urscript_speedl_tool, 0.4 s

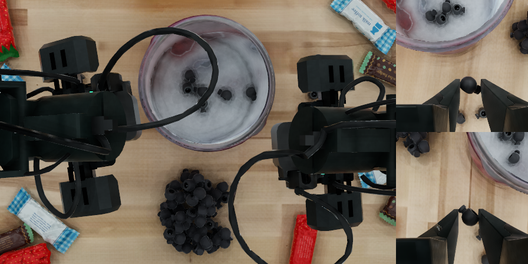R 124 637 -3, -38 92 -2, -6 -1 100, 18. L -96 625 17, 39 92 5, 16 -1 -99, 18. Camera 713, 1 100 2, 100 -1 0

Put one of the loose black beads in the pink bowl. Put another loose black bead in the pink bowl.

speedl(in_tool([0.026, 0.019, -0.014, -0.02, 0.08, 0.03]), a=5) # right
rq_move(255) # right
speedl(in_tool([0.047, -0.016, -0.011, -0.05, 0.10, 0.10]), a=5) # left
rq_move(255) # left
